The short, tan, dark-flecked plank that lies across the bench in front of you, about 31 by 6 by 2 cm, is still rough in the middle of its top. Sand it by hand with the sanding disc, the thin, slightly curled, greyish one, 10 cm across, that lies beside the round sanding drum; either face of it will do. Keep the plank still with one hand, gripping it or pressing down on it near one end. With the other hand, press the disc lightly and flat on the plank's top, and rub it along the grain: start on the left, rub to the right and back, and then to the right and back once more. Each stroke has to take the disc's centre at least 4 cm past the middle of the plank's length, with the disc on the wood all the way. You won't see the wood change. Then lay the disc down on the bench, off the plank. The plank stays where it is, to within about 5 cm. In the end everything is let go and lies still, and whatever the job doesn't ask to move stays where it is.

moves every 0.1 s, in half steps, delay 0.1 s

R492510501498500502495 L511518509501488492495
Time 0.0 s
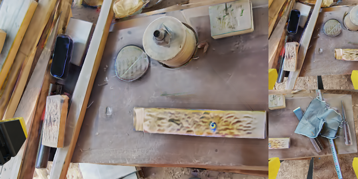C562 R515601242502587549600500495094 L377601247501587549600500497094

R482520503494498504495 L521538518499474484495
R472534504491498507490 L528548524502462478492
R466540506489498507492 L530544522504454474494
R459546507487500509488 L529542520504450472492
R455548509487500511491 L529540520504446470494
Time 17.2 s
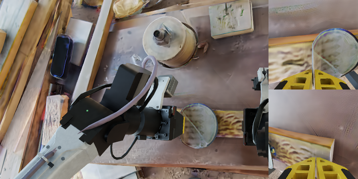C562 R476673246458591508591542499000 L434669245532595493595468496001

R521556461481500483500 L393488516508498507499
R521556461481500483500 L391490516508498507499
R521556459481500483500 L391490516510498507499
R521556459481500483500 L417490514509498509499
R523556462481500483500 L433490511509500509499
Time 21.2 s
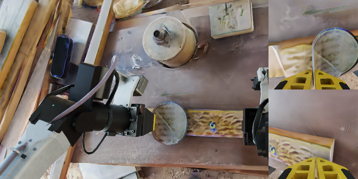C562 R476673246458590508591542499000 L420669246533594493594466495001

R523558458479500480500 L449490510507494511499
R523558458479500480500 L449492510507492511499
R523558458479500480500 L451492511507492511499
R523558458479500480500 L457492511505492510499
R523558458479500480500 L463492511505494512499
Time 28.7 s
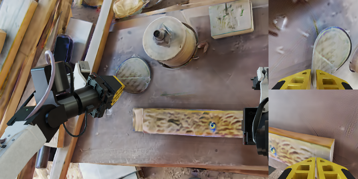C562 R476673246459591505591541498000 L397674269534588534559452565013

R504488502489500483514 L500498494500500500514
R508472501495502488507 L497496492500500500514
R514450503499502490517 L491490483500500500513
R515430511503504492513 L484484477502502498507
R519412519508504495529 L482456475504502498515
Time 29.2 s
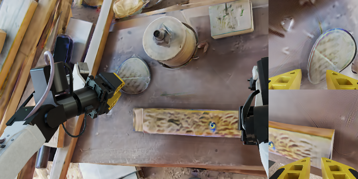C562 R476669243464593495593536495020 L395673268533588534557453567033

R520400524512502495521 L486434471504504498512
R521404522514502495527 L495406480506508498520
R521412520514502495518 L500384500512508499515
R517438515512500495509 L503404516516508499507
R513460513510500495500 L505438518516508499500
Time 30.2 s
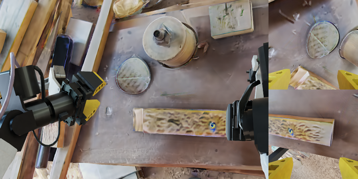C562 R478654245465594498594535496059 L392657264533588533558453567059

R506486504 L504488502506504498500
R504494502 L502490502
L502496500
hold
hold
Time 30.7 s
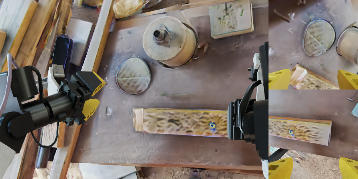C562 R479652246466594500594534497059 L393656264535587534558451565059

hold
hold
hold
hold
hold
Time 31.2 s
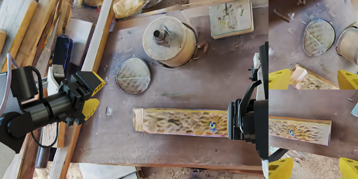C562 R479652246466594500594534496059 L393655264535587535559451565059

hold
hold
hold
hold
hold
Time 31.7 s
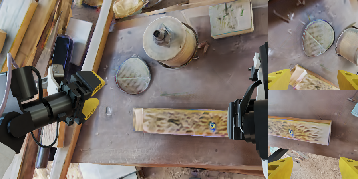C562 R479652246466594500594534496059 L393655264535587535559451564059

done
